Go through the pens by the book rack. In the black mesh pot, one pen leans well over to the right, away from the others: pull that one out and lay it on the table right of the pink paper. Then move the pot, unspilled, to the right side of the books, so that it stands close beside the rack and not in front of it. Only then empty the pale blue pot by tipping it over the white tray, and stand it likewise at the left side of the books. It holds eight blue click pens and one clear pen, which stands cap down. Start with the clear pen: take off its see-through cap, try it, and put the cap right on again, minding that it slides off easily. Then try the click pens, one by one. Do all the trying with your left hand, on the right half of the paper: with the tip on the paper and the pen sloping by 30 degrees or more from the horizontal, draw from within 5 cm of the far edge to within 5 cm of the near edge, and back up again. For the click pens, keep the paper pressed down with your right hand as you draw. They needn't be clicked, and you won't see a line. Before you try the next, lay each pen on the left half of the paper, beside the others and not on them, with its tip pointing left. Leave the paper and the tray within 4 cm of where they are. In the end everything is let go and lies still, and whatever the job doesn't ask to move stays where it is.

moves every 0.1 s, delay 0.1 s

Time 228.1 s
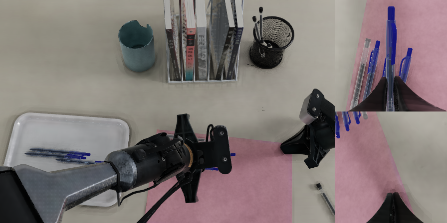C566 R559716318430572495541545580000 L513708311531590529509527404007

R502505499 L515482502505499491494
R502505499 L515482503504499491493
R502505499 L513483502504500492494
R502505499 L511484500503501494493
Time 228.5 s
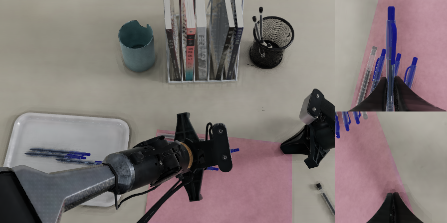C566 R559716318430572495541545580000 L515707313537587532513529405007

R502505499 L509485500503501496493
R502505499 L508485500502501497493
R502505499 L508485500502501497494
R502505499 L508485499502501497494
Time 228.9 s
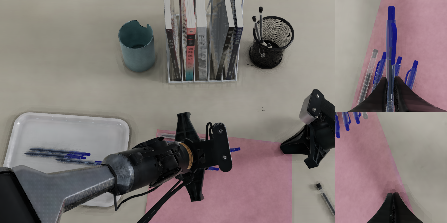C566 R559716318430572495541545580000 L515707313538586533514530406007

R502505499 L507487499502501498493
R502505499 L506491499
R502505500 L503495500
R502505499
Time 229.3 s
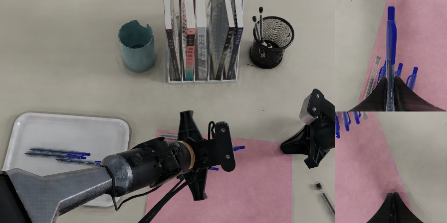C566 R559716318430572495541545580000 L518703313541585534514531406007

R502505499
R502505499
R502505499
R502505499
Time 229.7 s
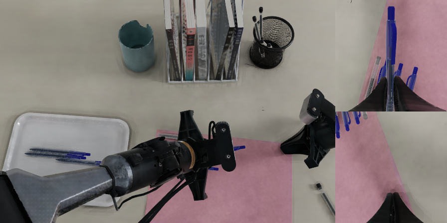C566 R559716318430572495541545580000 L517703313541585534514531406007

R502505499
R502505499 L503501501500499497493
R502505499 L505501503501499495494
R502505499 L512499506502497488493
R502505499 L516499509502495482494
R502505499 L519499511501494478494
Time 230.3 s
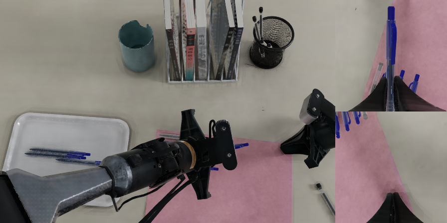C566 R559716318430572495541545580000 L520702313546581536518531407007

R502505499 L520499512501494477493
R502505499 L519499513499495476494
R502505499 L518499514498495476494
R502505499 L518499513496495475493
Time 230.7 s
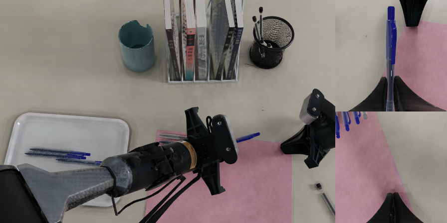C566 R559716318430572495541545580000 L528700316563566540530526408007

R502505499 L518498512496497475493
R502505499 L516499512495498476493
R502505499 L515499512494499476494
R502505499 L511505509495499481494
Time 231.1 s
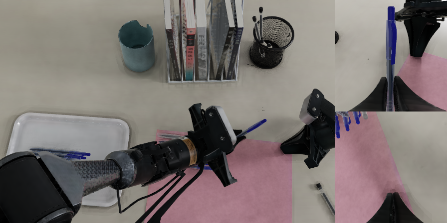C566 R559716318430572495541545580000 L534699320576551540539514409007

R502505499 L509509508496499485494
R502505499 L505512506498499491494
R502505499 L502515506499499495494
R502505499 L499512505500499497494
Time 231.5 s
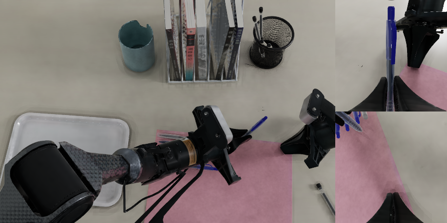C566 R559716318430572495541545580000 L538703321584540537540502408007

R502505499 L498509506
R502505499 L498506500
R502505499 L498505494500500499494
R502505499 L499506480500503500494
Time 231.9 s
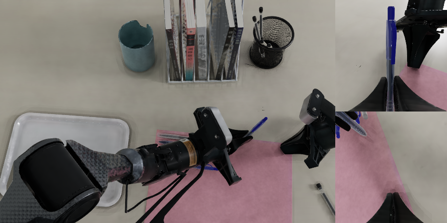C566 R559716318430572495541545580000 L538704321585538537540501408007

R502505499 L500507466500506500494
R502505499 L500507468500506500494
R502505499 L499507465499506501494
R502505499 L497507462499507501494
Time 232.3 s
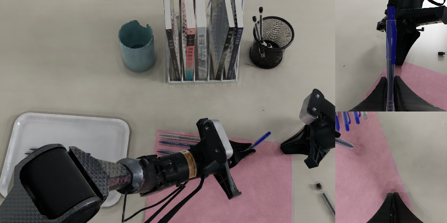C566 R559716318430572495541545580000 L539703313587537532534501406007

R502505499 L497507463499506501494
R502505499 L496508460500507501494
R502505499 L495507458500508501493
R502505499 L494507463500507501493
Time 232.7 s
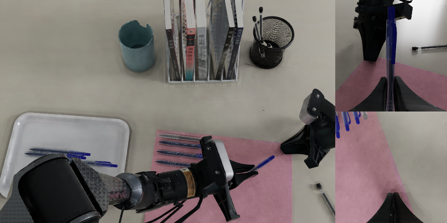C566 R559716318430572495541545580000 L540703303589537526528501404007

R502505499 L492508461500507502494
R502505499 L490508459499508502494
R502505499 L490508463499507502494
R502505499 L489508465500506502494
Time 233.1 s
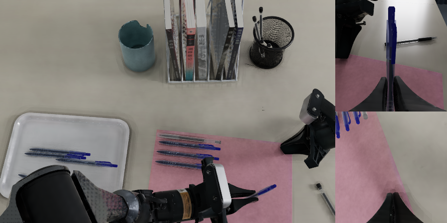C566 R559716318430572495541545580000 L538703288592537517517501402007

R502505499 L489508465500507502494
R502505499 L492509484500503502494
R502505499 L495510505500498502494
R502505499 L498510525499494502494
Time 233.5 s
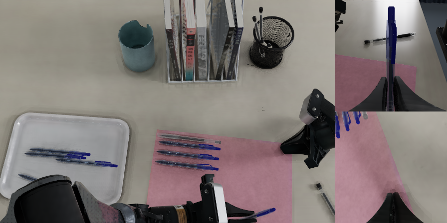C566 R559716318430572495541545580000 L537703280592537511511501401007

R502505499 L501509538499491502494
R502505499 L500510538499491503493
R502505499 L499510539499491503493
R502505499 L498510541499491503493
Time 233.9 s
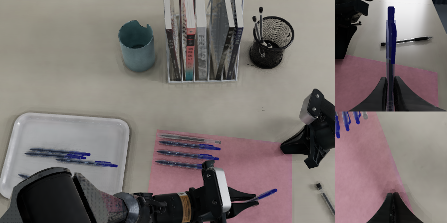C566 R559716318430572495541545580000 L539703289592536517518501402007

R502505499 L497510538499492502493
R502505499 L496510540499491502493
R502505499 L495510542499491502494
R502505499 L495510539499492503494
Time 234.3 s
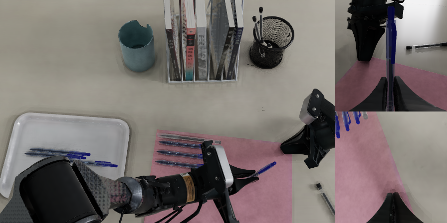C566 R559716318430572495541545580000 L540704300590536524526502403007

R502505499 L493510540499491503494
R502505499 L492510541499491502494
R502505499 L492510537498492502494
R502505499 L491509533498493502494
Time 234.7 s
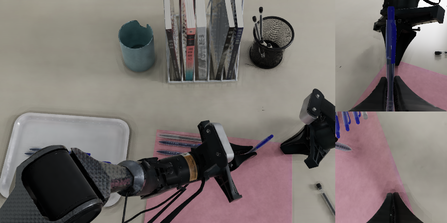C566 R559716318430572495541545580000 L540704314587536533535502406007

R502505499 L491508528498494502494
R502505499 L493507519499496502494
R502505499 L494497511499497502494
R502505499 L495487506
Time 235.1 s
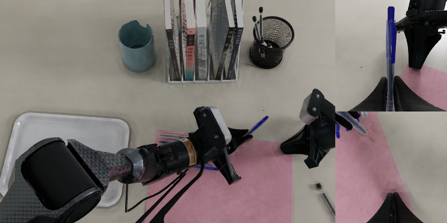C566 R559716318430572495541545580000 L538704322585537538540501408007

R502505499 L495483504
R502505499 L496481504
R502505499 L497489504
R502505499 L496496504
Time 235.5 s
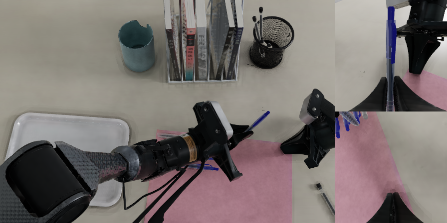C566 R559716318430572495541545580000 L538699322584539538540502409007

R502505499 L497500504
R502505499 L497500504
R502505499 L497499504
R502505499 L497499504
R502505499 L497500503
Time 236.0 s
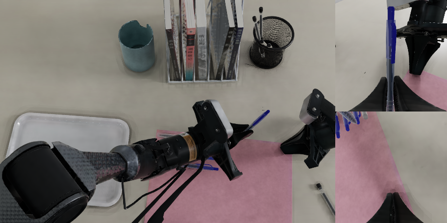C566 R559716318430572495541545580000 L538698323584539538541501409007

R502505499 L498500502
R502505499
R502505499
R502505499
R502505499
R502505499
R502505499 L498500498501500502494
R502505499 L496501496502500505494
R502505499 L490504493503500512494
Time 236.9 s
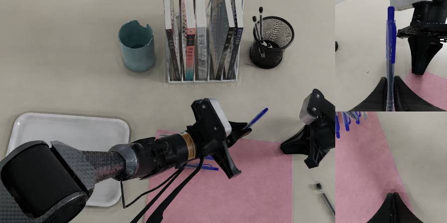C566 R559716318430572495541545580000 L537698323583539539541502409007

R502505499 L485507491504499519494
R502505499 L481510488504500523494
R502505499 L480511485504501525494
R502505499 L479512484503503526494
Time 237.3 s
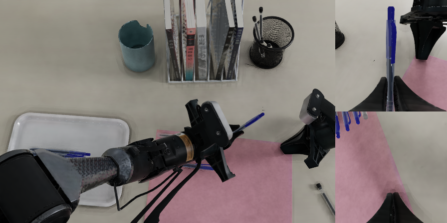C566 R559716318430572495541545580000 L532698322575552542540515410007

R502505499 L478512484502504526494
R502505499 L478512483500505526494
R502505499 L478511484499505526494
R502505499 L479509484497506525494
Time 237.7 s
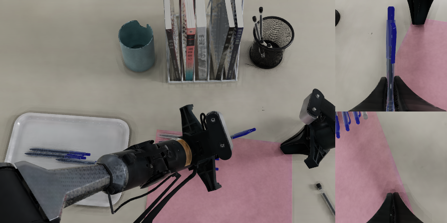C566 R559716318430572495541545580000 L525701318562567541531527409007

R502505499 L479508484496507525494
R502505499 L479508482494509524494
R502505499 L478508481492509524494
R502505499 L478508481490509523494
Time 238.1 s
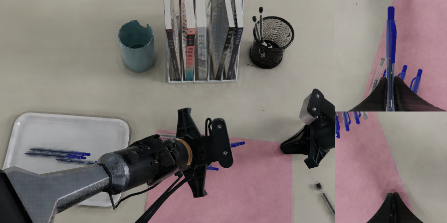C566 R559716318430572495541545580000 L517703314543583535517531406007

R502505499 L477508482488510522494
R502505499 L478508481486510521494
R502505499 L477510481484510521494
R502505499 L477513482483509519494
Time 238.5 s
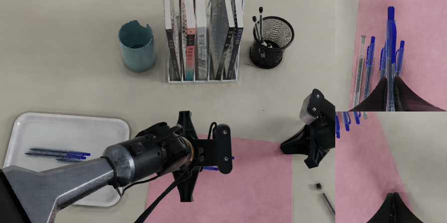C566 R559716318430572495541545580000 L511704309526594522500523403007

R502505499 L477515483483509518494
R502505499 L483521486486507513494
R502504499 L489526489490505509494
R502504499 L494527493493503505494
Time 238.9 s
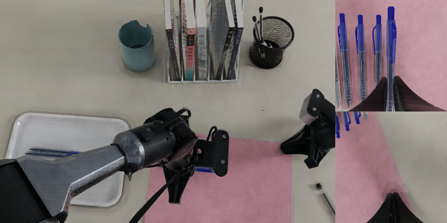C566 R559716318430572495541545580000 L504708305508600505488506401007

R502505499 L497526495496502503494
R502505499 L499520496497501501494
R502505499 L499516496
R502505499 L499511496
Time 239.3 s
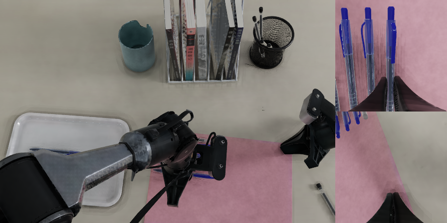C566 R559716318430572495541545580000 L503714304506600502486503401007

R502505499 L498508496
R502505499 L498507496498500502514
R502505499 L498506496498500502510
R502505499 L498506496498500502506
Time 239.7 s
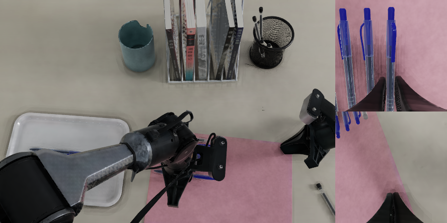C566 R559716318430572495541545580000 L503715304506600502486503401010

R502505499 L498506496
R502504499 L498505496
R502505499 L499503497
R502505499 L498496498
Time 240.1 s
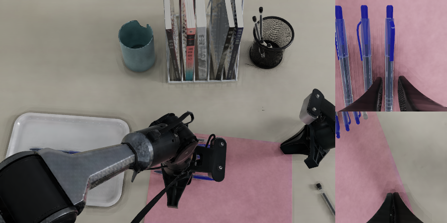C566 R559716318430572495541545580000 L503716304505600501486502401017

R502505499 L497489499
R502505499 L487482499499503501500
R502505499 L478475498499505502500
R502504499 L467476498499507503510
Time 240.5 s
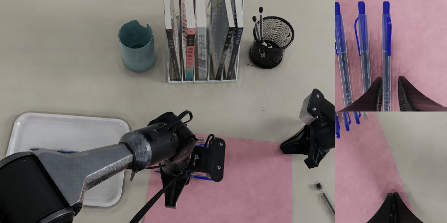C566 R559716318430572495541545580000 L501714304504600500484501401017

R502504499 L459481496499509503510
R502505499 L458485496498509503505
R502505499 L457487496499509503509
R502505499 L457487496499509503508
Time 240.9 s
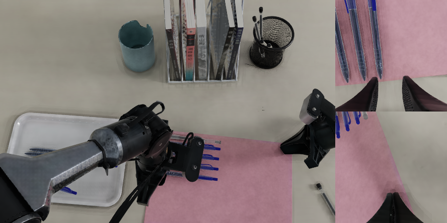C566 R559716318430572495541545580000 L489708303502600498476499403029

R502505499 L457487496499508503500
R502505499 L456487497499508503508
R502505499 L454487497499507502508
R502505499 L455488496499507502500
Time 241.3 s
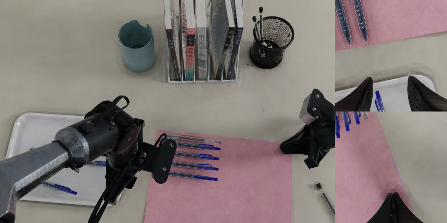C566 R559716318430572495541545580000 L476704302500600496469497405040

R502505499 L455488496500506502508
R502505499 L455488496500505502508
R502505499 L455488496500504501500
R502505499 L455488496501503501508
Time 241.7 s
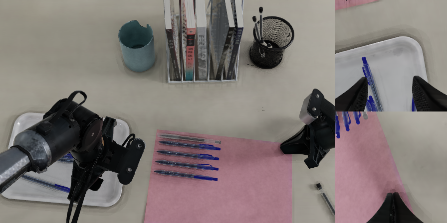C566 R559716318430572495541545580000 L463701302500600496466496406048

R502505499 L455488495501502501508
R502505499 L456489495
R502504499 L470492495
R502505499 L473493495501501501507
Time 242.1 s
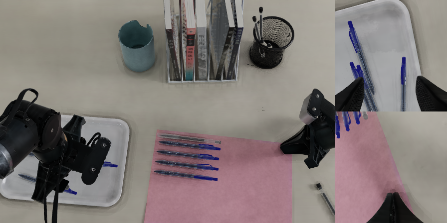C566 R559716318430572495541545580000 L448697301500600497465498406056

R502505499 L474493495502500501507
R502505499 L474493496
R502505499 L477494496
R502505499 L481495496500500501500
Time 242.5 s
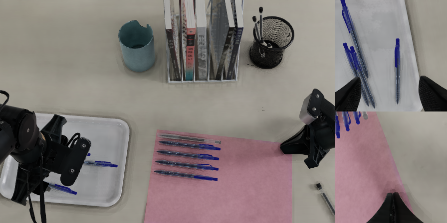C566 R559716318430572495541545580000 L441695301501600500466500406063

R502505499 L484496495
R502505499 L486497495
R502504499 L488497495500500502500
R502505499 L488497495
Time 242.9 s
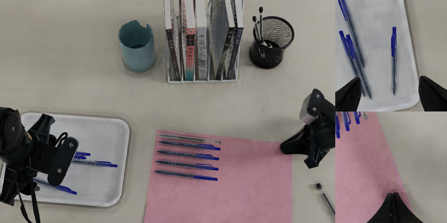C566 R559716318430572495541545580000 L436694301501600500467501406063

R502505499 L488497496
R502505499 L488497496500500501500
R502505499 L491498496
R502505499 L494498496
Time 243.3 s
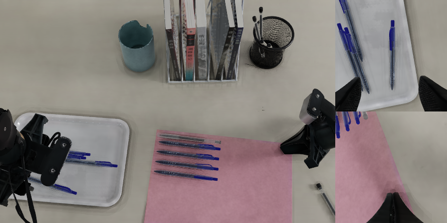C566 R559716318430572495541545580000 L433693301501600501468501405063

R502505499 L496499496
R502505499 L497499496
R502505499 L497499496
R502504499 L497499496
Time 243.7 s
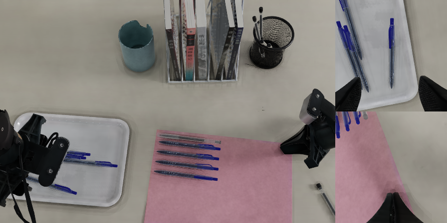C566 R559716318430572495541545580000 L433693301501600502468502405063

R502505499 L498499497
R502505499 L498500498
R502505499
R502505499
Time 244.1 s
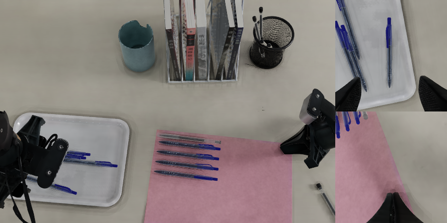C566 R559716318430572495541545580000 L432693300500600501468501405063

R502505499
R502504499
R502504499
R502505499 L499506501500500500493
R502505499 L498513503500500500493
R502505499 L496526505501500500472
R502505499 L494537508501500500475
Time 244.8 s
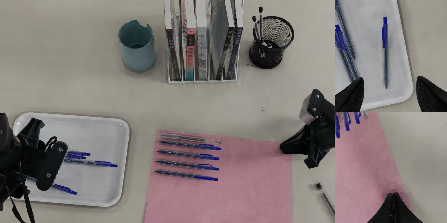C566 R559716318430572495541545580000 L432695299500600499468499405050

R502505499 L495532508502500500488
R502504499 L495534507502500499486
R502504499 L496538507502500499487
R502505499 L497530505501500500494
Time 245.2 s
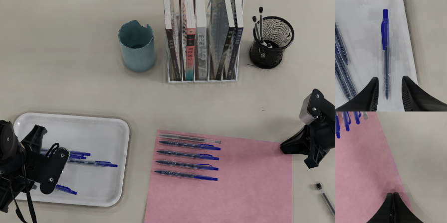C566 R559716318430572495541545580000 L429706300499600499467499406023

R502505499 L500525507
R502505499 L502523506
R502505499 L502520504
R502505499 L502515504
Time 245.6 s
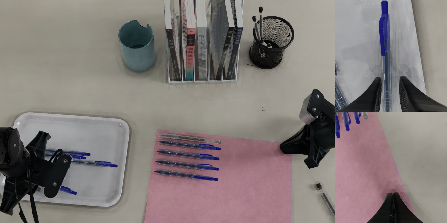C566 R559716318430572495541545580000 L429714300499600500467499406020

R502504499 L502508503
R502504499 L502505503
R502505499 L502505502
R502505499 L502506501
R502505499 L502506502
R502505499 L502505502
R502505499 L502505501501499499480
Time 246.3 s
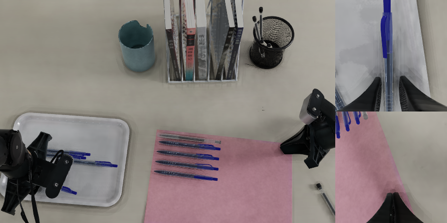C566 R559716318430572495541545580000 L429716301499600500467500406020

R502505499 L502505501501499499480
R502504499 L502504501500499499493
R502505499 L502504501500499499493
R502505499 L502504501500499499493
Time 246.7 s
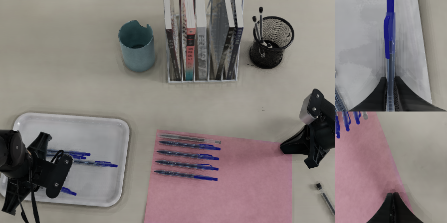C566 R559716318430572495541545580000 L429716301499600501467500406007

R502505499 L501497501
R502505499 L501491501
R502505499 L508483502503501500493
R502505499 L516474505506503500493
R502505499 L529476509511503499493
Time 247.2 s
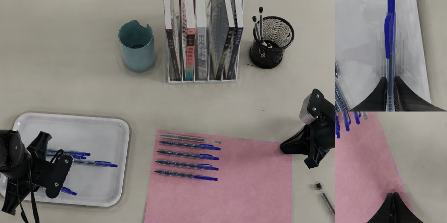C566 R559716318430572495541545580000 L429715301500600501467501406007

R502505499 L537482511514503498493
R502504499 L538487512515502497493
R502504499 L539490512515501495493
R502505499 L541490513515500492493
